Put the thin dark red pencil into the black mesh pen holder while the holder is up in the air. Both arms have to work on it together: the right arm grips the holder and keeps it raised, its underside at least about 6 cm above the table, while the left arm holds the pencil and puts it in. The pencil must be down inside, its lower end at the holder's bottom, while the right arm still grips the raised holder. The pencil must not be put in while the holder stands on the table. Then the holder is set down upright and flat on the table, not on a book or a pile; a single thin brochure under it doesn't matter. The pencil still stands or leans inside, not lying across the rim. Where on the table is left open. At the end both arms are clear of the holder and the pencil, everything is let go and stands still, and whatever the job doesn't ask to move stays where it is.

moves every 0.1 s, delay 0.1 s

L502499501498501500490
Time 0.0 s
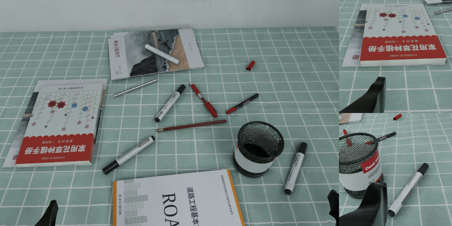C552 R575608293490533594599510507100 L434612290504537593600500496100

L504498503495503500490
R499497501 L512494508490507500486
R497494502499499500500 L519488513487511500491
R493488503498497500500 L527485519486515501486
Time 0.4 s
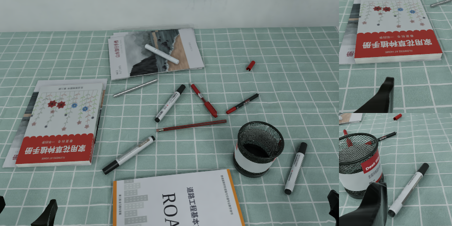C552 R575608293489533594599511507100 L437611291509546588599500490083

R490482505497495500500 L533484522486517502490
R492484505498496500500 L525489517490512501495
R489487506496494499500 L526491518491512502490
R486488507494492499500 L530493520489513504490
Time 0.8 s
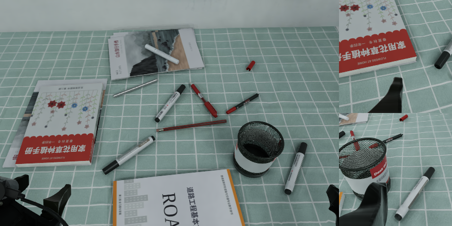C552 R573604294486536592599511511100 L446607297521558579597500474069

R487489506495493499500 L525494516491511504495
R485492507497492499500 L526494518491512506490
R483497509498491498500 L529496520490514509491
R487497508500493498500 L523496515493511507495
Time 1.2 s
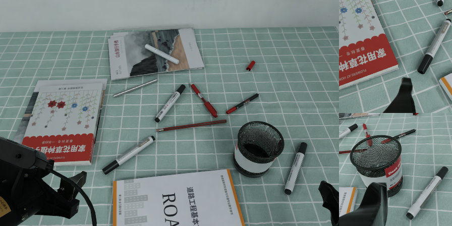C552 R567603295478542588597512519100 L455605303528568568592502460056

R488497509505493498500 L525497516493513508490
R487500509508492498500 L528500519492514509490
R489502508507494498500 L524499517494512508495
R490506507505494497500 L527500517494512507490
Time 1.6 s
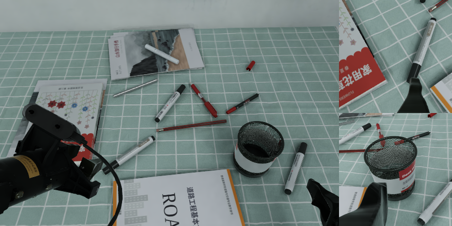C552 R563603298471537588596510527100 L463605310530576558585507447046

R490507507504495497500 L531502519493513508490
R491507506504495497500 L529501518493513508495
R491507506503495497500 L531502519494513508492
R491507506503495497500 L533504520494514508493
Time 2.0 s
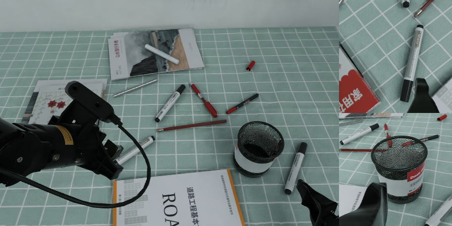C552 R561605299467535588594508532100 L471605316530582548576510436034

R492507505502496496500 L532505520494513508500
R492507505502496497500 L533506521494513508500
R492508505501496497500 L535508521494513508500
R492508505501496497500 L535509521495514507500
